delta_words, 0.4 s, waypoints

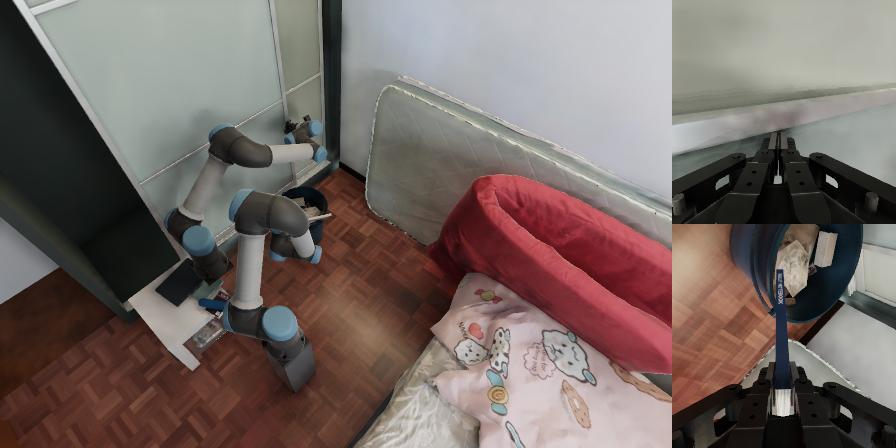R -145 1489 1091, 33 72 61, -22 -56 80, 10. L -268 1406 1628, -59 57 57, 42 82 -40, 1. Camera 1969, 0 81 58, 100 0 0

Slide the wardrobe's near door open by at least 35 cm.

R left 34 down 20 away 34 tipaway 1 ccw 4 tipright 3 close 10 L right 29 up 1 away 17 tipaway 0 close 1
